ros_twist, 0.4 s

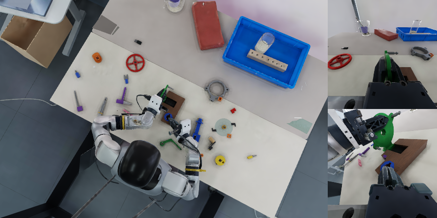R 247 -17 35, 49 81 -31, 68 -58 -45, 0. L 349 58 99, 98 -8 -19, -8 -100 0, 6. Camera 49 -72 1468, 16 7 -98, 40 -91 0

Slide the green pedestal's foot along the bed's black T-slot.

right_twist: {linear: {x: 0.000, y: 0.000, z: 0.000}, angular: {x: 0.00, y: 0.00, z: -0.01}}
right_gripper: {position: 0.000}
left_twist: {linear: {x: -0.003, y: -0.028, z: 0.001}, angular: {x: -0.02, y: -0.01, z: -0.03}}
left_gripper: {position: 0.000}
